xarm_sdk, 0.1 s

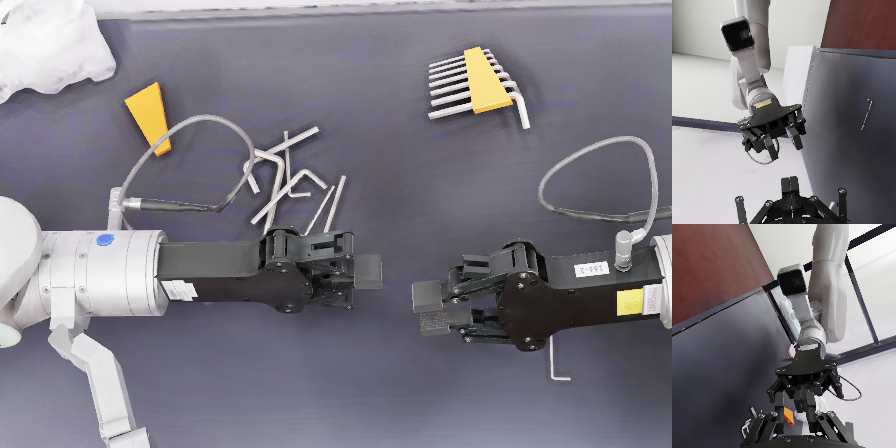R 370 -38 149, -7 98 -17, 43 19 88, 20. L 396 7 140, -1 -100 -2, -22 2 -98, 0. Camera 287 4 720, 24 4 -97, -1 -100 -4
right.set_servo_cartesian([370.2, -38.2, 148.7, 100.9, -26.1, 179.5])
right.set_gripper_position(244)
left.set_servo_cartesian([396.0, 7.2, 139.7, -91.2, -12.5, 179.8])
left.set_gripper_position(0)

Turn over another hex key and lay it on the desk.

right.set_servo_cartesian([367.2, -30.5, 151.2, 95.8, -20.6, 183.1])
right.set_gripper_position(243)
left.set_servo_cartesian([388.9, 5.4, 140.1, -83.7, -14.0, 177.6])
